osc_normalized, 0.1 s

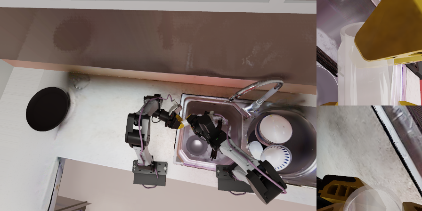R 250 8 304, 48 61 -63, -51 -38 -77, 36. L 237 52 298, -30 -88 -37, -64 -10 76, 37. Camera 2 -2 1373, 30 17 -94, 6 -99 -16

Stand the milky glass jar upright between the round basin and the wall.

[0.000, 0.000, 0.000, 0.000, 0.000, 0.000, 0.37, 0.000, 0.000, 0.000, 0.000, 0.000, 0.000, -0.40]
